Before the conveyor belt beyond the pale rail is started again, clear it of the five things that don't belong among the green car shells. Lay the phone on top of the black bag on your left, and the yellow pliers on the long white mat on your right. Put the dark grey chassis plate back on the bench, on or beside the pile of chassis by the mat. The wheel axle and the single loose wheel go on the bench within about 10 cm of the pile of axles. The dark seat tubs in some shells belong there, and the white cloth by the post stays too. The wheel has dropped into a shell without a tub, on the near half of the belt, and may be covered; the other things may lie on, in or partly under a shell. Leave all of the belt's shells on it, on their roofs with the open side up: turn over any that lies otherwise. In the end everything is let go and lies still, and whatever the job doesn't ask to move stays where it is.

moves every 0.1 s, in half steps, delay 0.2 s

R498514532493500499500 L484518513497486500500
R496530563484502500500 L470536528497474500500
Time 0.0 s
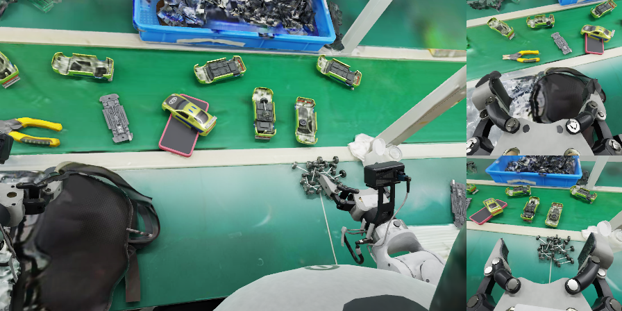C563 R602668329476530592597500525120e645640198 L456658309509553584599500489121e482649191

R489540604476510499480 L454548555497460498500
R483548627468518498480 L434556573496446499500
R479548629475528496472 L436552590492444497481
R482556616481536495482 L442550599491446493481
R481554582487526497490 L449544603487446487474
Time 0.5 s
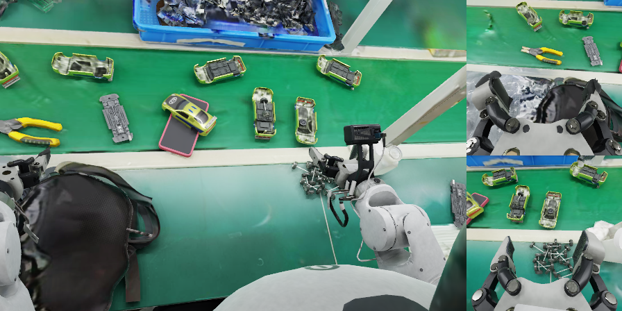C563 R602680350487551585599502514099e639654220 L441669320478558578597502526117e487654204

R487540558494518498500 L460544599482448484484
R495522529498510499500 L476538588482450481482
R493506509 L488536577480450477489
L502536558480452471489
L511532547482454468494
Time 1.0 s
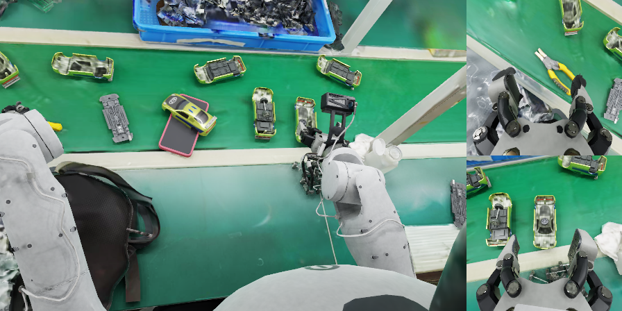C563 R600691365504558582600500496086e627661239 L429682341452573549571500570083e488654240

L520534529483454464500
L529532518485456460500
L533530506489460463500e511444573
L534528499492464465500e515450558
L535528505495474471500
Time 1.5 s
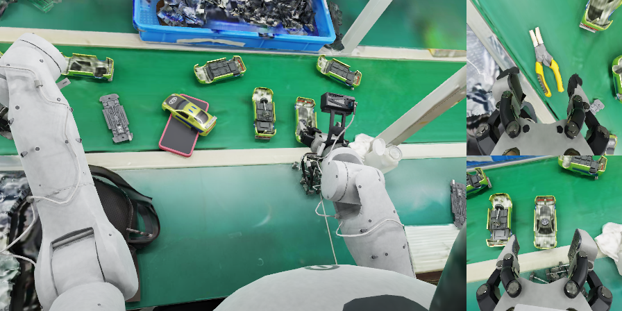C563 R600691365504558582600500496086e626661239 L432691348464592516535497594075e487641266

L519526505498482480500
L508514503500490490500
Le507490511
Le509492507
L506500502
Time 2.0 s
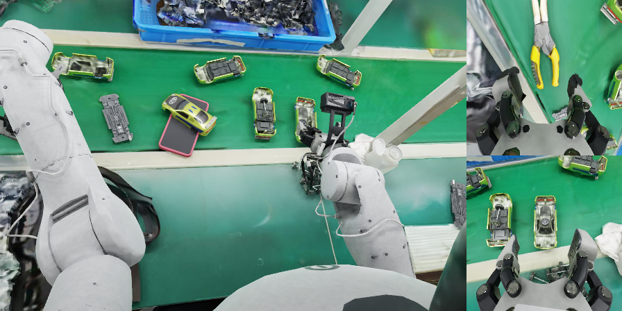C563 R600691365504558582600500496086e626661240 L438697348479597508517496598075e488634274

hold
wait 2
R502518514
R500538528
R500544528 L500524503
R500538526 L498548506e503484515
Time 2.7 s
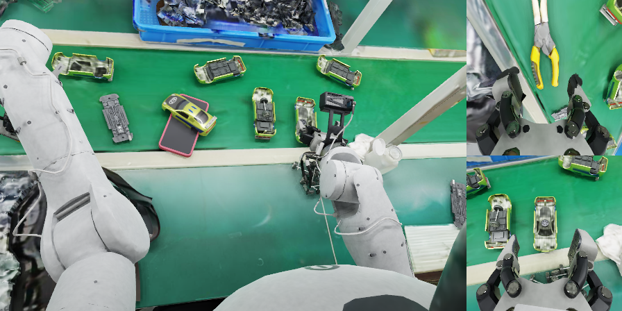C563 R600693367504557582600500496086e626661241 L438697349479597508517495598075e489633275

R501534521 L499554502e502480517
R502532517 L508546506
R503530515 L505538504
R503528515 L497532500
R503516510500500500460 L497518500498500499460
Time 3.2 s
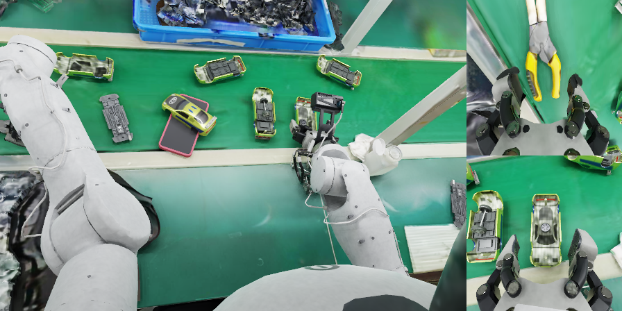C563 R600702373504557582600500496086e623661245 L438707350479597508517495598075e489630277

R502506501500500500460 L499504502498500499460
R500500500499500502460 L499498502500500500460
R500500500499500502460 L499500502500500500460
R500500500500500500460 L499500502500500500460
R500500500500500500460 L500500500500500500460
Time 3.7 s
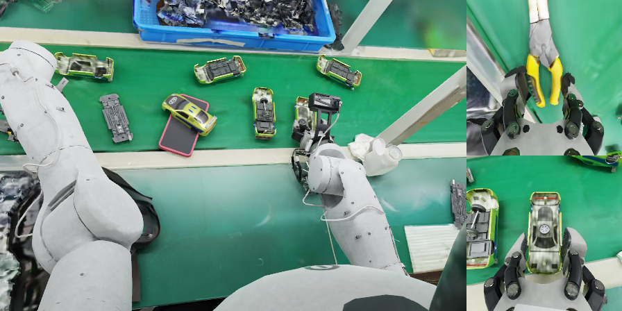C563 R600705374504558582600500496057e622661247 L437710350479598507517496598054e487630278

R501482498 L501480498
R501462498 L501462496
R503442502 L498444496
R503436502 L498438496e536500503
R503444502 L498448499e533492506
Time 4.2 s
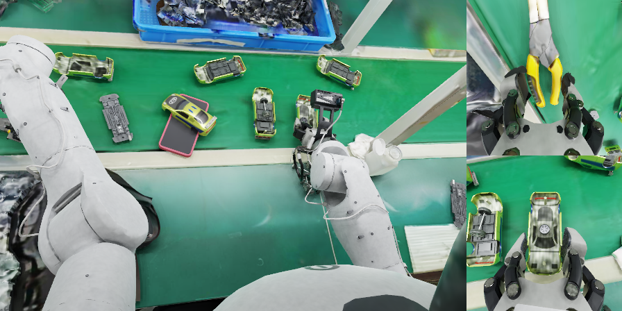C563 R600701374504558581600500496057e623661247 L438705349480598507517497599054e489630277

R502454504 L503458502
R503476502 L500476503
R503488502 L498490503
R502498501 L499496502
L499496502
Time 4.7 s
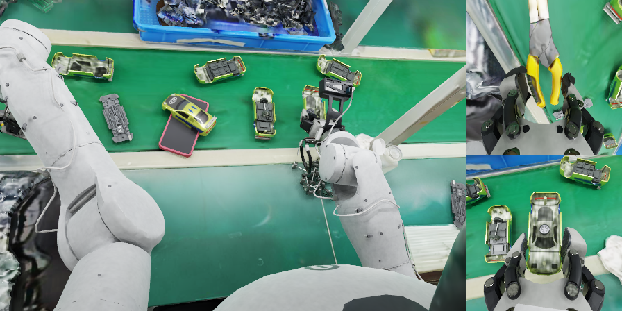C563 R600691374504558581600500496057e624661248 L438696348480598507517496599054e494630278

hold
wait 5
R492492471508498506490 L512496504502514501490
R483486441517496514490 L527494508503530502490
R474488400529486525490 L525488523506546505490
R467486377538480533490 L518482535508556506490
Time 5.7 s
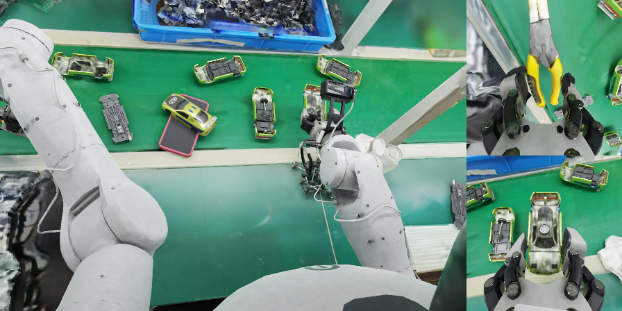C563 R599688372501553585600503497057e625660242 L440695348479597510524495597054e495631277

R478494373533472536490 L513476538511558509490
R485496384529464538490 L513476538511560509490
R500494400521462537490 L515480535514560508490
R501498406513458538490 L520480533517560508490
R506498418504454537490 L524482527517558508490
